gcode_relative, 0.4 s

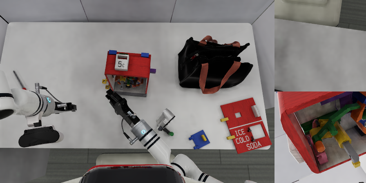R 313 83 186, 75 66 -2, -23 22 -95, 24. L 263 235 193, 10 -4 -99, -12 99 -5, 50. Camera 147 -11 866, 25 0 -97, -1 -100 0

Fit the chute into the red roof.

T1 G91 G1 X0.0 Y0.0 Z0.0 A0.0 B0.0 C0.0 S23.9
T2 G91 G1 X-9.7 Y42.8 Z-36.7 A-0.3 B3.2 C2.8 S49.5
